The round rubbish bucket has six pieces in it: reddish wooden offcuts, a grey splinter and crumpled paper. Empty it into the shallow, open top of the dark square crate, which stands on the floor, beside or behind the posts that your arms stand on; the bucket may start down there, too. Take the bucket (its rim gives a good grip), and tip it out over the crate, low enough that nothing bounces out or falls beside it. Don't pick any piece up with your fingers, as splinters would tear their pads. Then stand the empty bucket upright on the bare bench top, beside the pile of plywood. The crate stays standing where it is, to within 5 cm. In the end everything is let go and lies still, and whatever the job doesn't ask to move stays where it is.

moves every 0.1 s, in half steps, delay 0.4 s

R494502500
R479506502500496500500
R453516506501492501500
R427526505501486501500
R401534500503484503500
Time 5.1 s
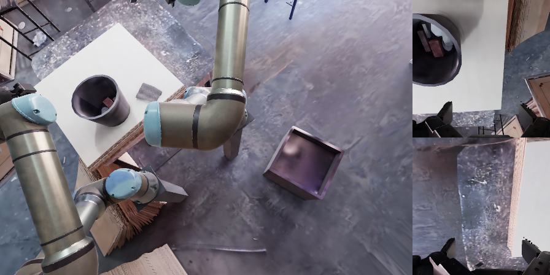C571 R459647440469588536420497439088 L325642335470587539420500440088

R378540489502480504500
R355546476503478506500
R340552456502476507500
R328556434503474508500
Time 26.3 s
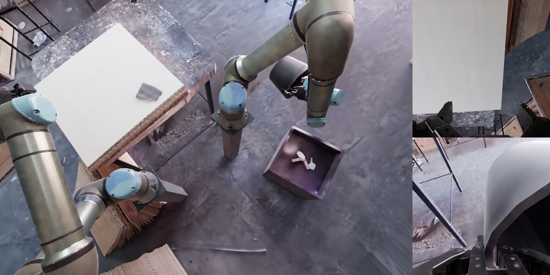C571 R582774408451569554585524546015 L325642335470587539420500440088

R425424567481480474490
R421424563482480472490
R418424563484482471490
R415424558485482469490
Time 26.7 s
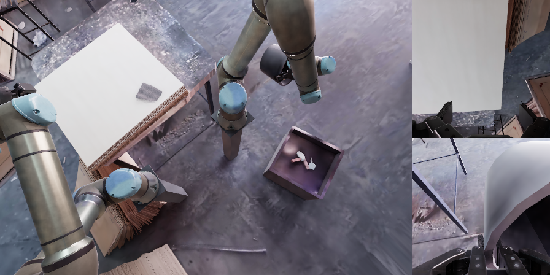C571 R569758423457583536581518555015 L325642335470587539420500440088

R414424556488484469490
R412424549491482469490
R409426546492484471490
R406424541492482471490
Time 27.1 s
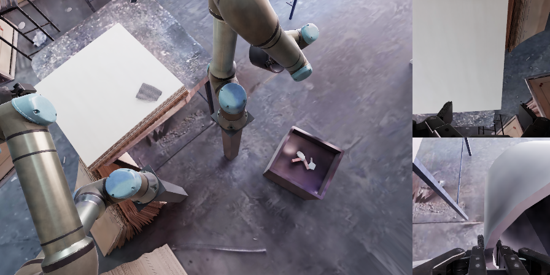C571 R556746433467592523577512562015 L325642335470587539420500440088

R405424539493484469490
R403422535495482468490
R403422532495484468490
R403420530498484468490
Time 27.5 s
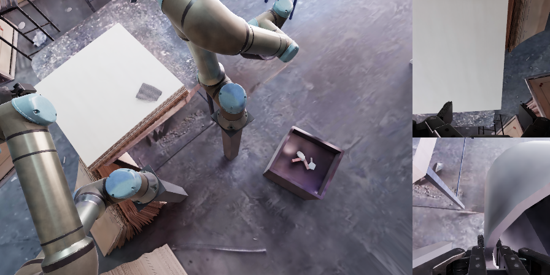C571 R540733442483597515571502570015 L325642335470587539420500440088

R403420527498484468490
R402420523502482469490
R403418521503482467490
R401418517508484469490
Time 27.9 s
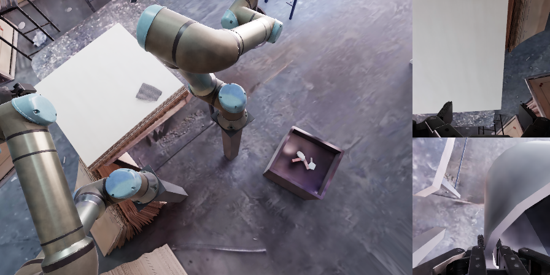C571 R522719448501600510563492577015 L325642335470587539420500440088

R403416515510484469490
R437448509508490483490
R473476505504496493490
hold
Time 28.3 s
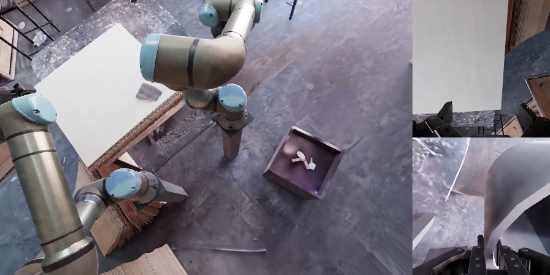C571 R503703452522597512550478584015 L325642335470587539420500440088

hold
hold
hold
R490500502500494497490
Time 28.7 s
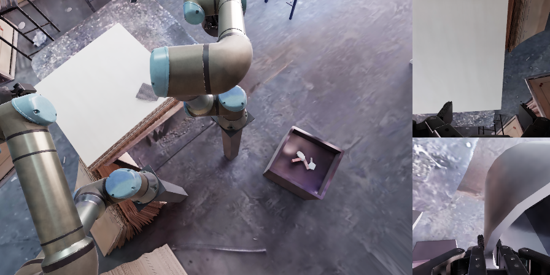C571 R495697453529594516544472585015 L325642335470587539420500440088

R463506507495476490490
R425516512491452480490
R387524514486432471490
R359530510486418465490
R340532500485412461490
R336534488488412461490
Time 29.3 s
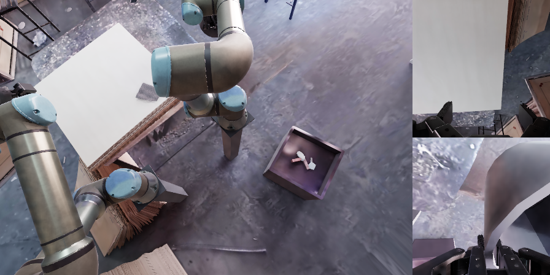C571 R491698454531594517536472589015 L325642335470587539420500440088

R347530479489422462490
R373524474493436469490
R417514480497460480490
R461508488500482492490
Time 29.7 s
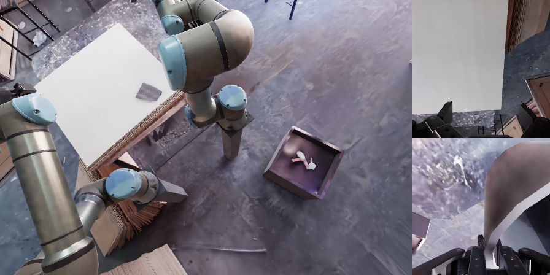C571 R466703455540588527483478596015 L325642335470587539420500440088

R491502497
hold
hold
hold
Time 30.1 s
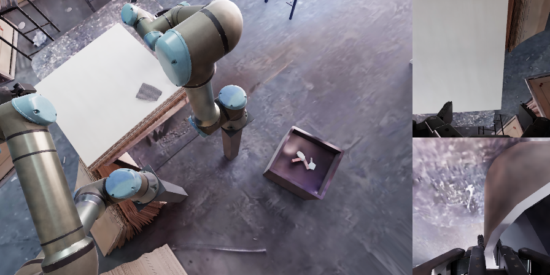C571 R445707451542582539447488584015 L325642335470587539420500440088

R500502500
R500504500
R500506500
R501508499
R501508499
R501508499
R501506499
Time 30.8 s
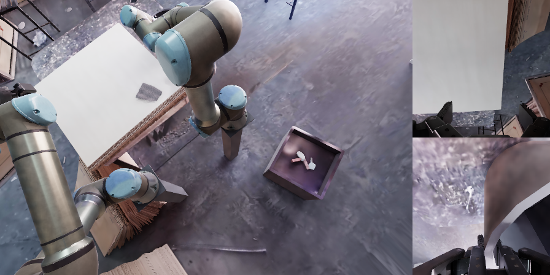C571 R444707451542582539446488583015 L325642335470587539420500440088

R501508499
R501508499
R500508500
R500506500
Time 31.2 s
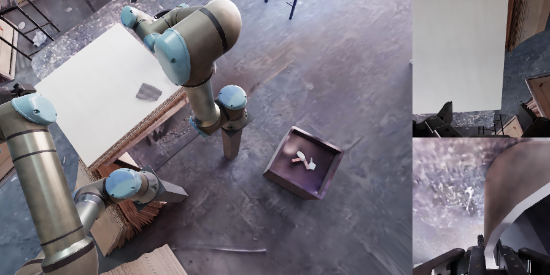C571 R445708451542582539446488583015 L325642335470587539420500440088

R503506500
R503508500
R501508499
R500508500
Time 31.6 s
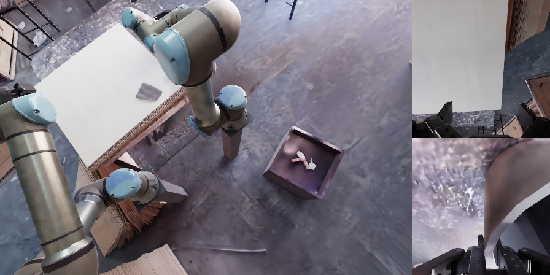C571 R445709451542582539446488583015 L325642335470587539420500440088

R501508499
R501508499
R501508499
R501508499
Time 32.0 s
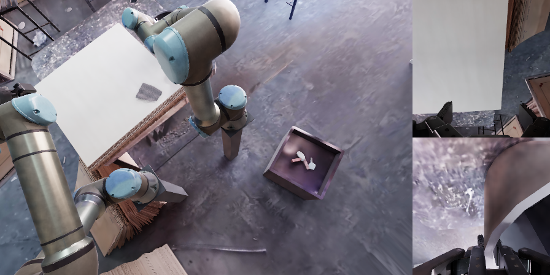C571 R445710451542582539446488583015 L325642335470587539420500440088

R501508499
R501508499
R500506500
R501508499
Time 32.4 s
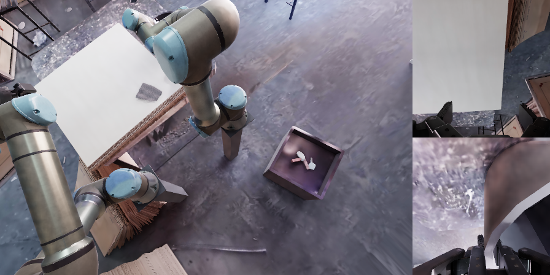C571 R445711451542582539446488583015 L325642335470587539420500440088

R501506499
R501508499
R500500500
hold
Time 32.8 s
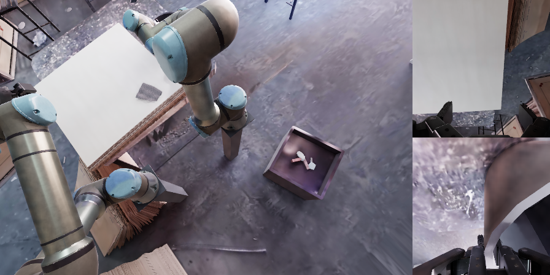C571 R445712451542582539446488583015 L325642335470587539420500440088

R500498497
hold
hold
R500498500501500501525
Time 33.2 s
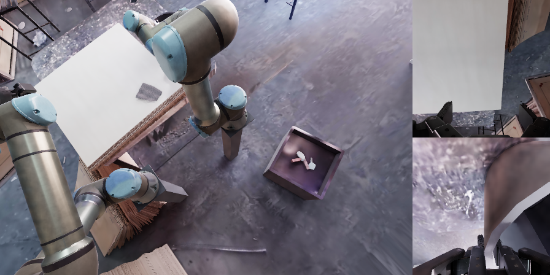C571 R445712451542582539446488583015 L325642335470587539420500440088

R500498500501500501525
R500500500500500500525
R501502499499500499518
R501502499500500500506
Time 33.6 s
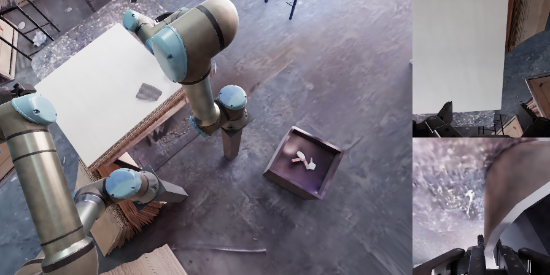C571 R445712451543582539446488583015 L325642335470587539420500440088

hold
hold
hold
hold
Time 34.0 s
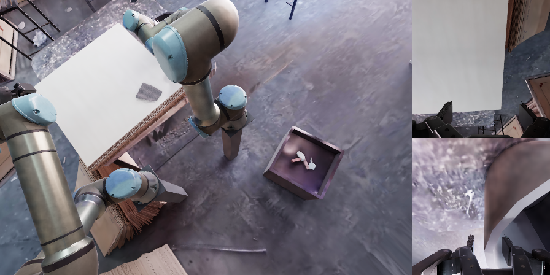C571 R445712451542582539446488583040 L325642335470587539420500440088

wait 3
R491482492499500499512
R483462484500500500512
R468432473500500500524
R462418467500500500513
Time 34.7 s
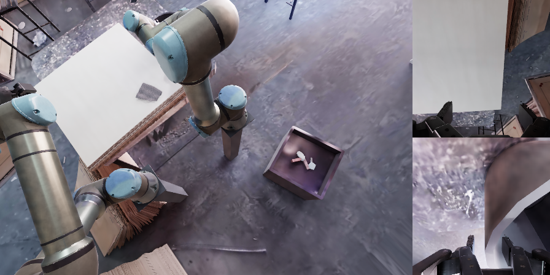C571 R445712451542581540446487583040 L325642335470587539420500440088

R455402463500500500524
R454398459500500500513
R458408463501500501523
R464422468500500500513
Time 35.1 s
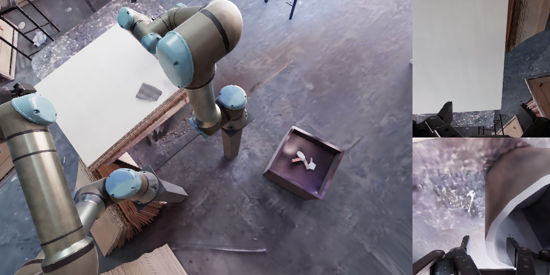C571 R440703447543582539446488583063 L325642335470587539420500440088

R480458484500500500511
R490480493
hold
hold
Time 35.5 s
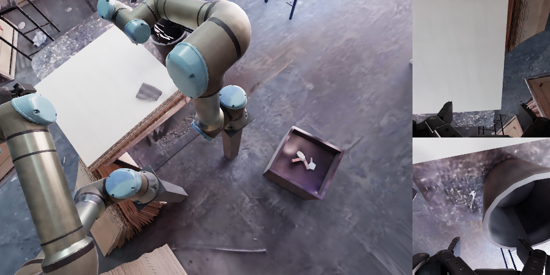C571 R434688441542582539446488583081 L325642335470587539420500440088

hold
hold
hold
hold
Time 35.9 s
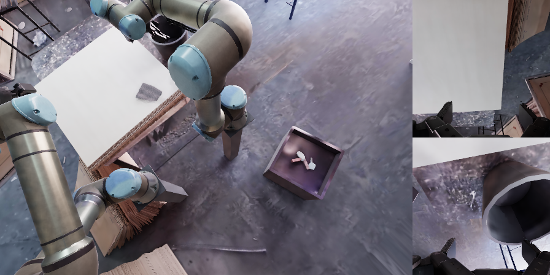C571 R432684439543582539446488583087 L325642335470587539420500440088

hold
hold
hold
hold
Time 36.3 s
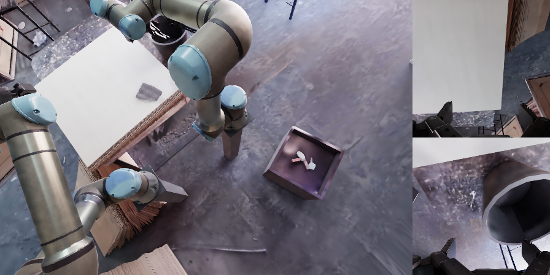C571 R432684439543582539446488583087 L325642335470587539420500440088

hold
hold
hold
hold
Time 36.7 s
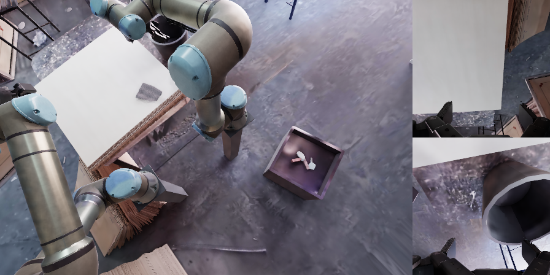C571 R432684439543582539446488583087 L325642335470587539420500440088

done
